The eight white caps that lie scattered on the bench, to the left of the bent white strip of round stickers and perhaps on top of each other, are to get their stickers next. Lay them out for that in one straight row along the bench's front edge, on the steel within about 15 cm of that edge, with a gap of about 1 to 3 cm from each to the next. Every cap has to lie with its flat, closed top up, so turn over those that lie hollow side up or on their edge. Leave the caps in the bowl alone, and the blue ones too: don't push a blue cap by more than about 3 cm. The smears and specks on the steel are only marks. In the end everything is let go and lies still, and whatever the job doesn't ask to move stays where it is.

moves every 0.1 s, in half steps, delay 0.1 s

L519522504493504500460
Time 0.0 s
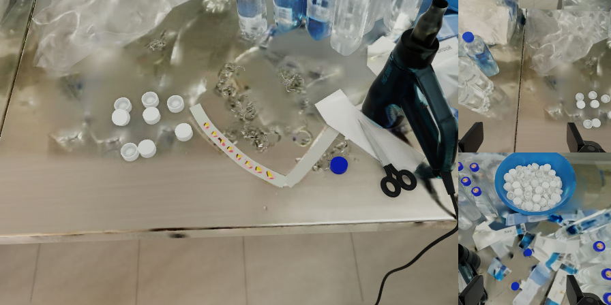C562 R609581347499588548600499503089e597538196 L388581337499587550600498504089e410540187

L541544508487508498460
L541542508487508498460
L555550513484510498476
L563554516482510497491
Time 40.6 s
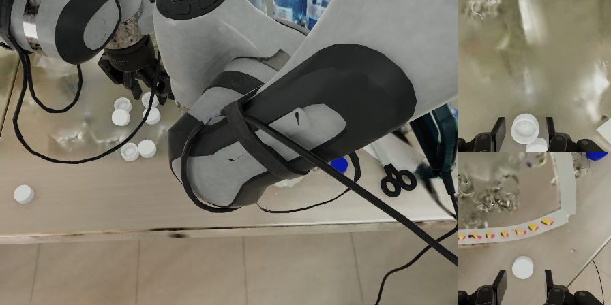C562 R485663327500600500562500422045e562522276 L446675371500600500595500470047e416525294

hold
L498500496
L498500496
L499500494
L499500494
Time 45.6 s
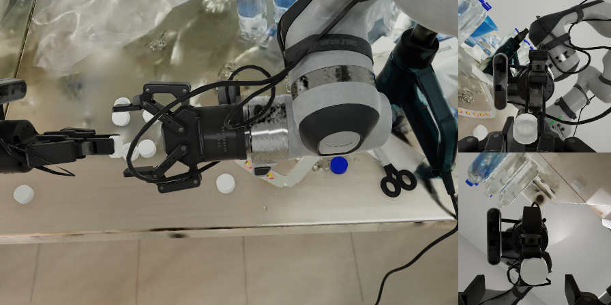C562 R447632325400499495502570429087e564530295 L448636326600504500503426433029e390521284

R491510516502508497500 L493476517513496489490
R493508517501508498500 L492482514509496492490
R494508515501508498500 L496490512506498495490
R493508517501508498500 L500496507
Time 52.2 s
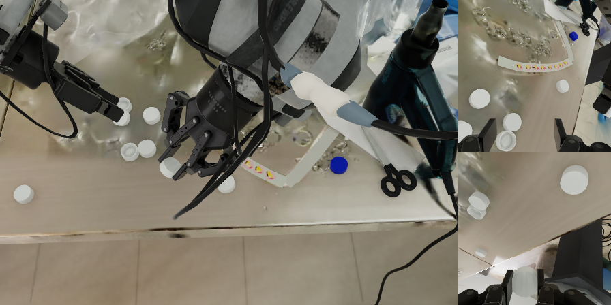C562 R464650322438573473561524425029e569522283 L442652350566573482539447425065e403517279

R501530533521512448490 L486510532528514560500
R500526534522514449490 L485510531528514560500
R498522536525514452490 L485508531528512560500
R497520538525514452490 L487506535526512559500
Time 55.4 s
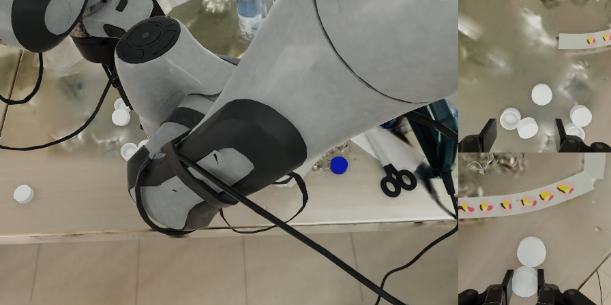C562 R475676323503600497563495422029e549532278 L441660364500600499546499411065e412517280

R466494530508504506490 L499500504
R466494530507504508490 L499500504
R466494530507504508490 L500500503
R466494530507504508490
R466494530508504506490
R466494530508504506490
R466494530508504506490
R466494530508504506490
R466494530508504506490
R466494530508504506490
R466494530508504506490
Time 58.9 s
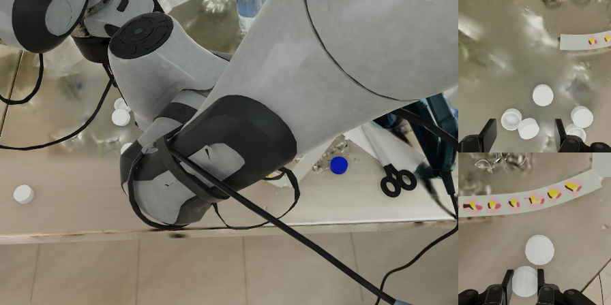C562 R473675324504600496563495422029e548533279 L441660365500600500546500411065e412517280

R460494538508504509490
R460494538508504509490
R460494538508504509490
R460494538508504509490
R460494538508504509490
R460494538508504509490
R460494538508504509490
R460494538508504509490
R460494538508504509490
R460494538508504509490
R460494538508504509490
R460494538508504509490
R460494538508504509490
R460494538508504509490
R460494538508504509490
R460494538508504509490
R460494538508504509490
R460494538508504509490
R460494538508504509490
R460494538508504509490
R460494538510504507490
R460494538508504509516
R460494538508504509516
R460474538508504509516
R461454536510504507511
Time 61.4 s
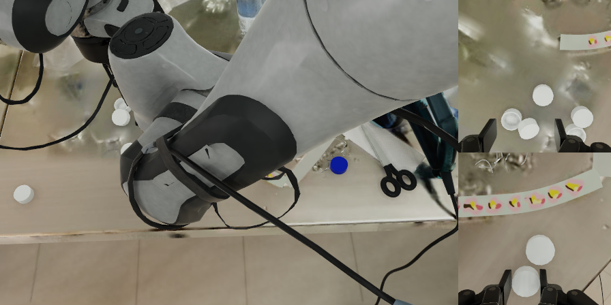C562 R473676325503600497563495422040e548533279 L441660365500600500546500411065e412517280

R476424532508502506500
R493400527508500506500
R502404524506500505500
R533412519506498505500 L505498484
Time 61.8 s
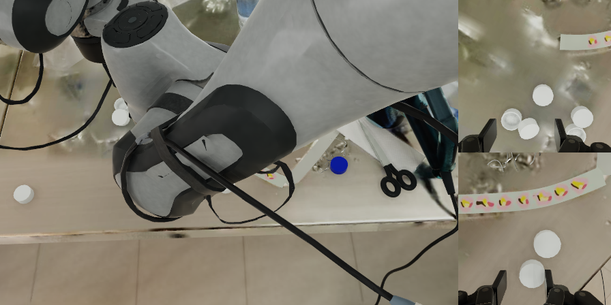C562 R471671326502600497563496422045e549531278 L441660365500600500546500411065e412517280

R564428515508498503500 L510494465
R586440511509496502500 L517490450
R571448512510498503500 L514486453
R570448509509498504500 L519486437
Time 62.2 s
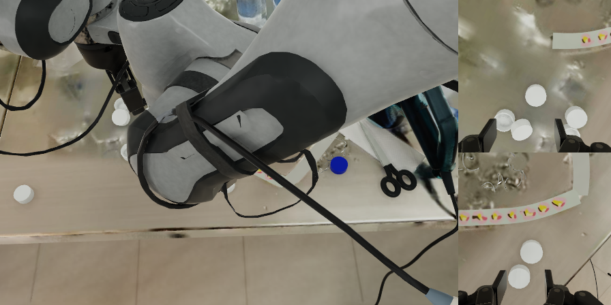C562 R479665325503600496564495423045e556526277 L442662361499600499546499411065e412517279

R570448509510496507500 L520486423
R580448509510496507500 L524490406
R563452516512498507500 L519488420
R537456520512498507500 L515504436
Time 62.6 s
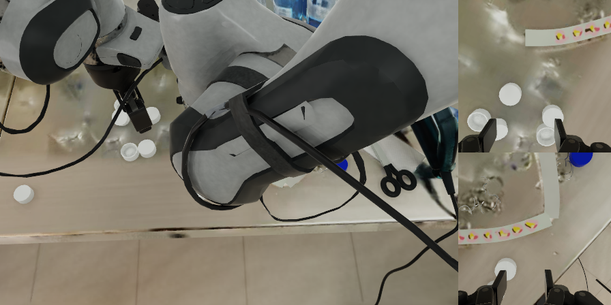C562 R491662323503600495565494424045e564521274 L446663352499600499545499411065e414516275

R512462521511500508500 L510518455503498500500
R495466524511500508500 L509530467
R490470527510500507500 L506530475
R487472528511500505500 L506532485
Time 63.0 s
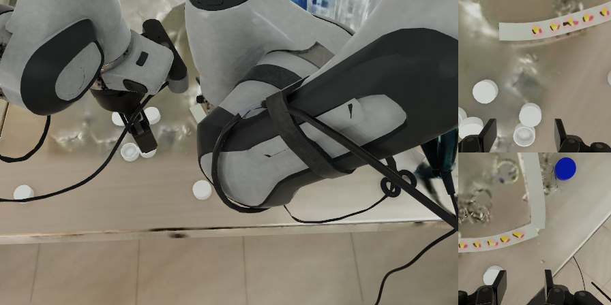C562 R495661322503600495566495425045e569518273 L447666346499600500545500411065e415515273

R487472528511500505500 L505532494
R487472528511500505500 L504526498
R487472528511500505500 L502524501
R487472528511502505500 L499524502
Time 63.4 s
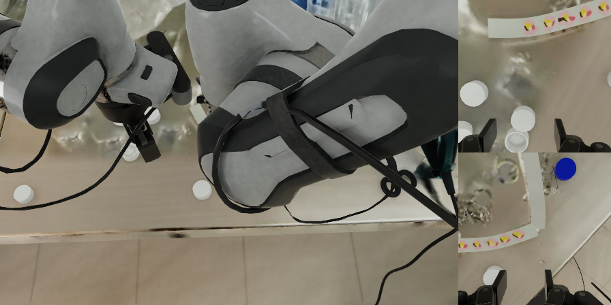C562 R495661322503600496566495425045e569518273 L448670344499600500545500411065e415516275

R489474525508502506500 L498520503
R493478517506504505500 L495520506
R493484512505504504500 L496520509501496498500
R496488509 L496520509
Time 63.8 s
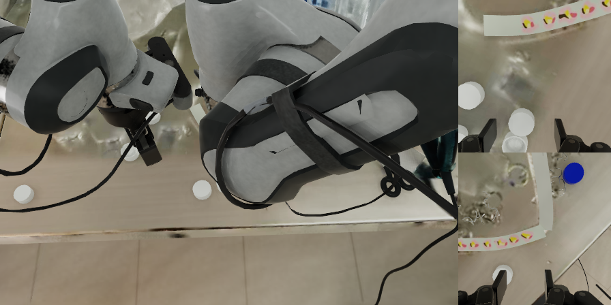C562 R494658324501600498567498426045e570518273 L448672344499600500545500411065e415517278

R496490509 L497516508
R497490508 L498512506
R497490508 L499508504
R497490508 L501504506
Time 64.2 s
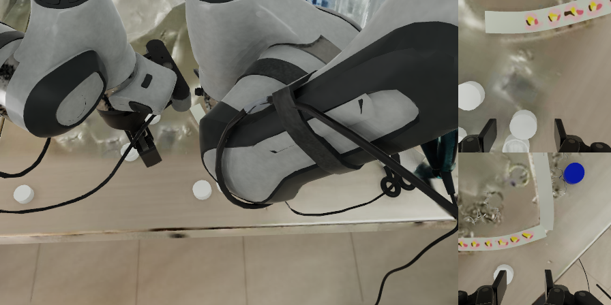C562 R494658324501600498567498426045e570518273 L447674344500600500546501411065e414517280

R497490508 L501502506
R497490508 L501502506
R498492506 L501502506
R499494504 L501502506
L501502506
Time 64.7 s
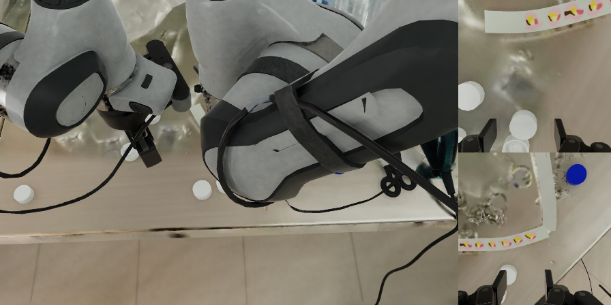C562 R494657325500600500566500425045e570518272 L447674344500600500546501411065e414517280

L501502506
L501502506
L502502504
hold
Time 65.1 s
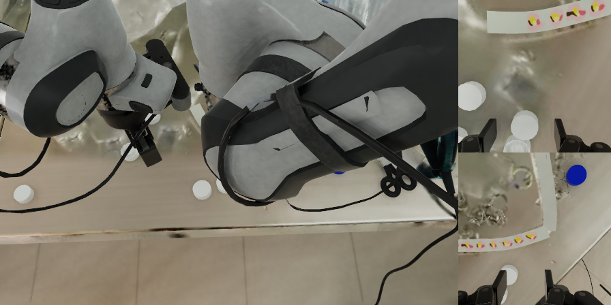C562 R494657326500600500566500425045e571518272 L447674345500600501546501411065e415518280

hold
hold
hold
hold
L500500500498500499460
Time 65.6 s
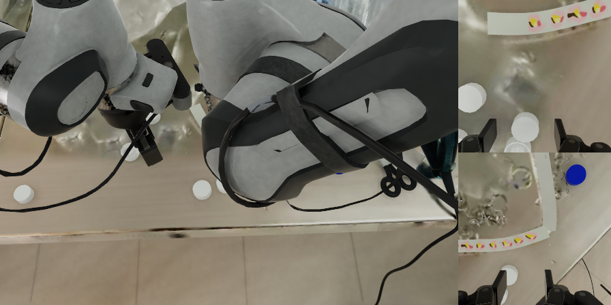C562 R494657326500600500565500424045e571518272 L447674345500600500546501411065e415518281

L500500500498500499460
L500500500498500499460
L498500499498500499460
L498498499498500499466
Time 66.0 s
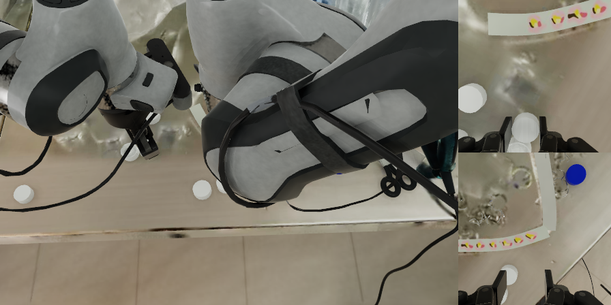C562 R494657325500600500565500424045e571518272 L447674345500600501546501411031e415518281

L498498499498500499471
L498470499498500499471
L498442499498500499471
L470420483
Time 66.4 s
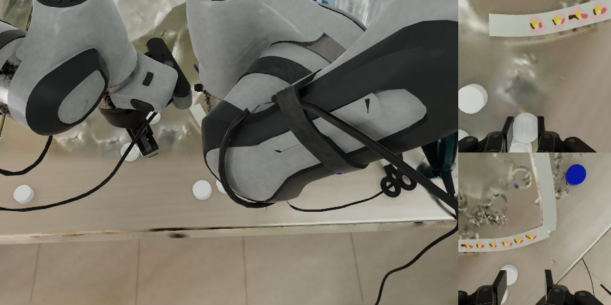C562 R494657325500600500565500424045e571518272 L448674346500600501547500412029e414517280

L439400465
L411412449
L393434436
L387458427
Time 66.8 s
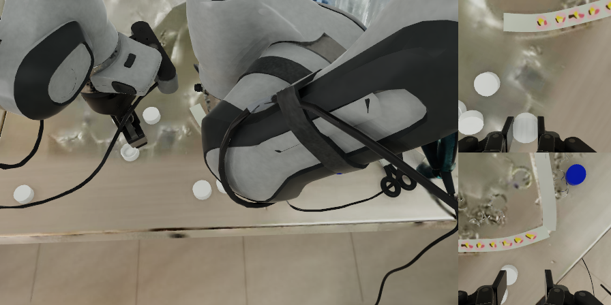C562 R494657325500600500565500424045e571518272 L443665345501600499547499412029e414514271

L415476437
L418482440
L420484444
L411484442
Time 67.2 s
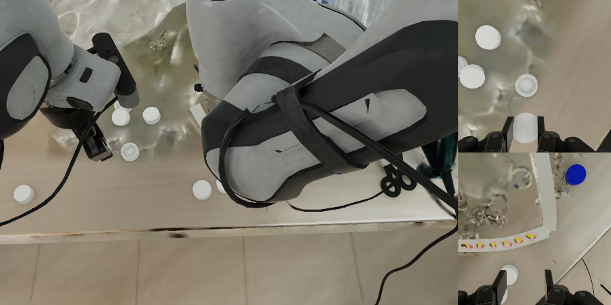C562 R494657325500600500565500424045e571518272 L430663338500600499547499412029e412512261

L428482452
L424482452
L421482449
L413484446
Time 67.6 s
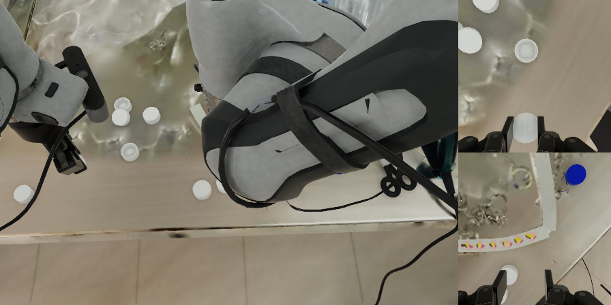C562 R494657325500600500565500424045e571518272 L420664333500600498547498412029e410511256

L430484454
L444500461506506499490
L460514470506508499490
L466526475504510501490
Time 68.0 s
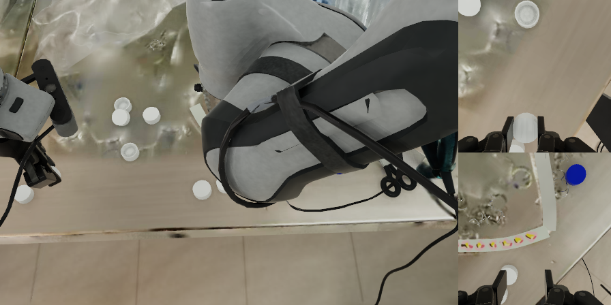C562 R494657325500600500565500424045e571518272 L411664328500600498547498412029e409511252

L471526479503508500490
L477528483502508501490
L484530488502506501490
L487524491
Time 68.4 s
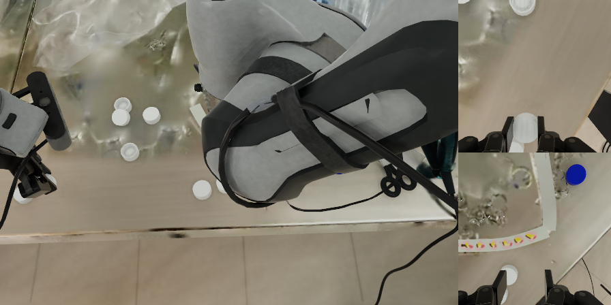C562 R494657325500600500565500424045e571518272 L408667326500600500545500411029e409511254

L489524492
L492522491
L490520493
L493520492499500502490
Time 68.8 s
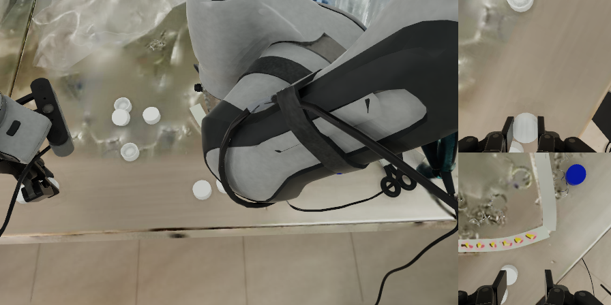C562 R494657325500600500565500424045e571518272 L408670326500600500544500410029e408511258

L495520494499496502490
L498520496500494500490
L500514497
L498510496
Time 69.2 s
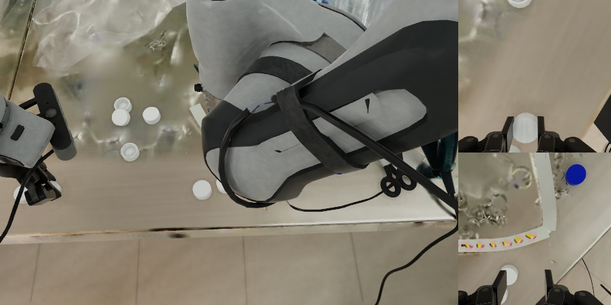C562 R494657325500600500565500424045e571518272 L408673326500600500545500411029e408512261

L497506498
L497502498
L496500499
L496500499
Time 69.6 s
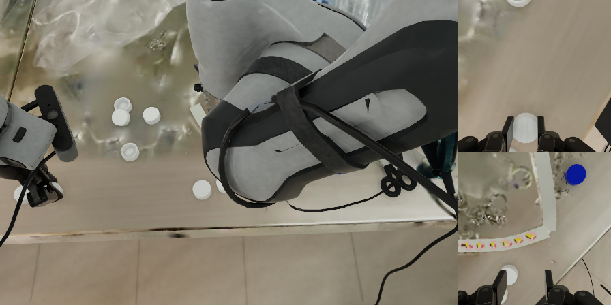C562 R494657325500600500565500424045e571518272 L408674326500600500545500411029e408512263

L496500499
L497500498
L497502498
L497502498
L497500498
L497500498
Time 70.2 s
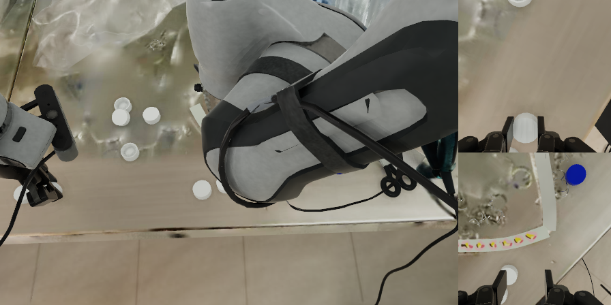C562 R494657325500600500565500424045e571518272 L408674326500600500546500411029e408512263

hold
hold
hold
hold
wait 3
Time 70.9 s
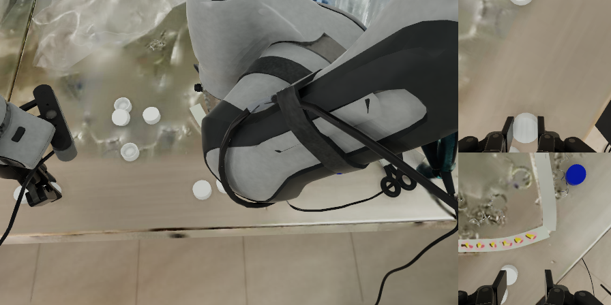C562 R494657325500600500565500424045e571518272 L408674326500600500546500411029e408512263

hold
L500500497500500500529
L500500497500500500529
L500480497500500500529
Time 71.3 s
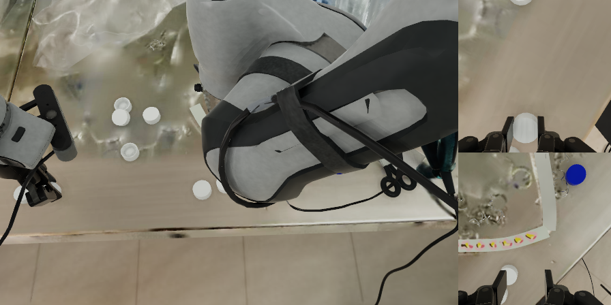C562 R494657325500600500565500424045e571518272 L408674326500600500546500411033e408512263

L500460497500500500521
L512432507498502489509
L524404515499506477500
L547408537500510473500
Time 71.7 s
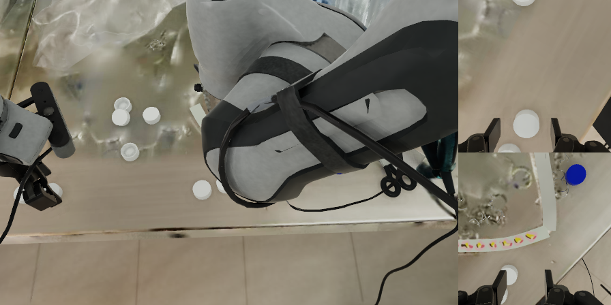C562 R494657325500600500565500424045e571518272 L408671326502600499547498412058e408512260

L568424550503512472500
L583448556503512472500
L570470539498510479500
L568482542497510483500
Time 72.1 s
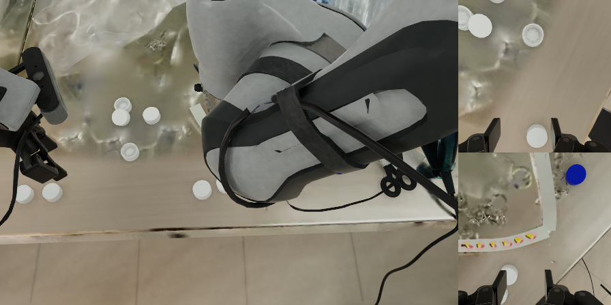C562 R494657325500600500565500424045e571518272 L415662334513599501544495410058e407511253

L569490548495510486500
L578494560495510486500
L566498549495510489500
L569502551495510494500
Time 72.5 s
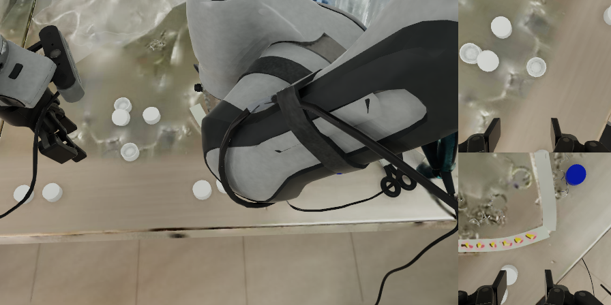C562 R494657325500600500565500424045e571518272 L423659340517598502542494409058e408511257

L574504554496510499500
L584502562496508502500
L569502548496506502500
L567510551496506509500
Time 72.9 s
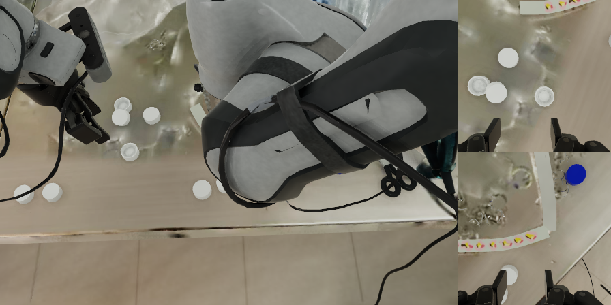C562 R494657325500600500565500424045e571518272 L432659348518598502539494408058e410512264

L563518553497508515500
L568522562497508518500
L559518551498506513500
L551532545497506518500
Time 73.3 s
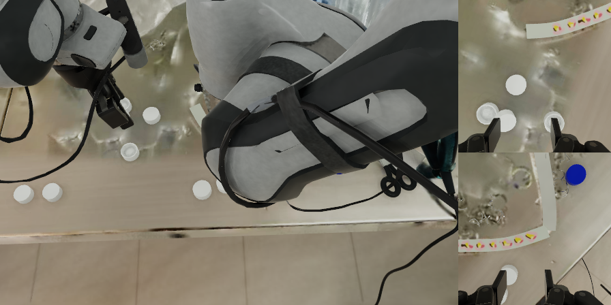C562 R494657325500600500565500424045e571518272 L441661355511599501537497407058e413514272

L538542536497504520500
L531544532499504522500
L525538526500504517500
L515534521499502512500
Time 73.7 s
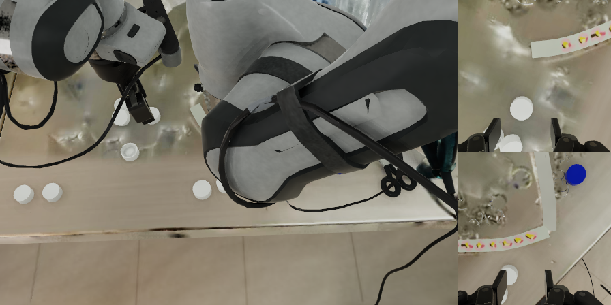C562 R494657325500600500565500424045e571518272 L447666360502600501535500406058e416518280

L503530517500502507500
L497522515
L493518512
L497518510
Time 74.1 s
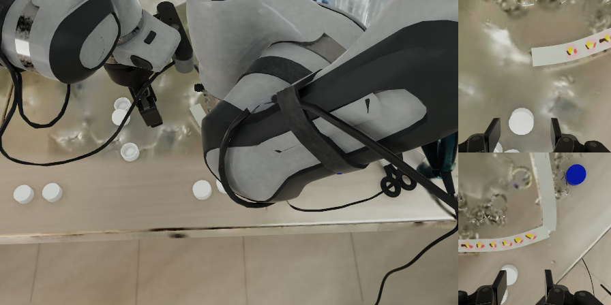C562 R494657325500600500565500424045e571518272 L449670361500600500535500406058e418520285

L498516509
L497516508
L494518508499502502500
L494518508
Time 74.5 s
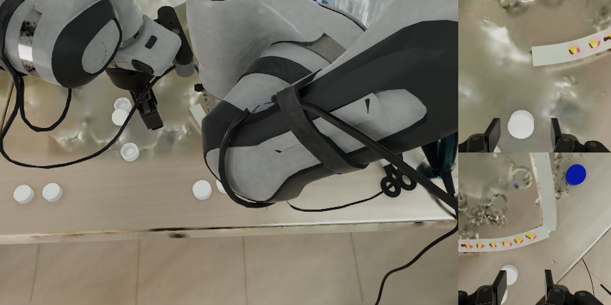C562 R494657325500600500565500424045e571518272 L448673361500600500535500406058e418521287

L496512509
L496508509
L497504510
L496500509
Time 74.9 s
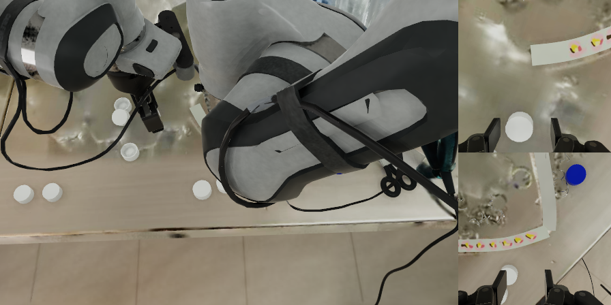C562 R494657325500600500565500424045e571518272 L448674360500600499535499406058e419522288

L496500509
L496500509
L496500509
L496500509
L496500509
L496500509
L498502506
hold
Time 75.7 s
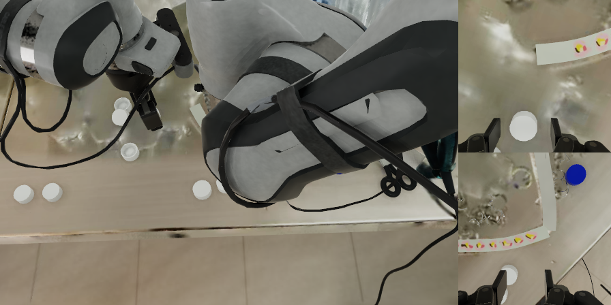C562 R494657325500600500565500424045e571518272 L448674362500600500536500407058e419522288

hold
hold
hold
hold
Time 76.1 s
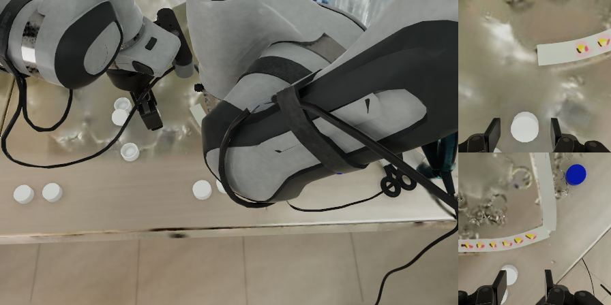C562 R494657325500600500565500424045e571518272 L448675362500600500535500406058e419522289

L500500500500502500460
L498498499500500500460
L498498499500500500460
L498498499500500500460
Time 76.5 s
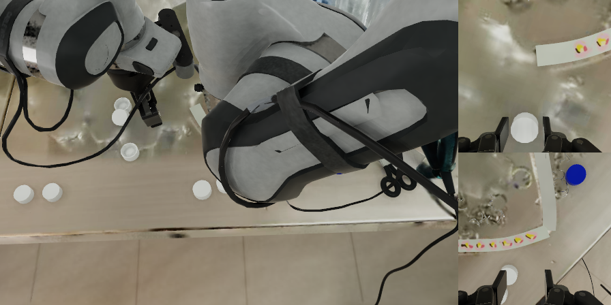C562 R494657325500600500565500424045e571518272 L448675362500600500534500406035e419522289

L498498499500500500471
L498498499500500500471
L498470499500500500471
L498442499
L480418473
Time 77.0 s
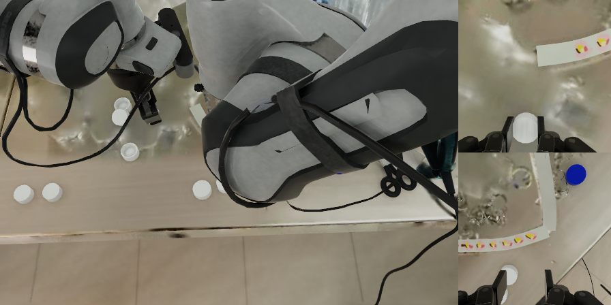C562 R494657325500600500565500424045e571518272 L448674362500600500534500406029e419522288

L461400442
L443414416
L431436395
L425460386
